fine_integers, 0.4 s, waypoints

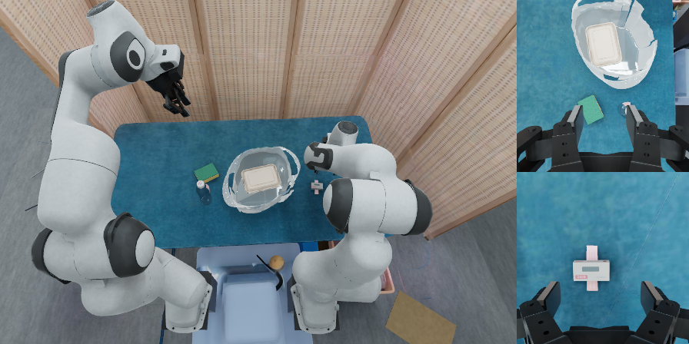R 474 -325 130, 3 0 -100, -8 -100 0, 72. L 467 213 548, 3 -34 -94, -100 -8 0, 40. Camera -134 -8 1198, 49 -1 -87, 0 -100 2
47433,-32487,12985,-31370,1293,-396,7212,46693,21267,54750,21147,-19619,3749,3978

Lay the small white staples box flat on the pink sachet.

46779,-32431,12875,-31354,1294,35,7205,46666,21285,54743,21132,-19635,3728,3985
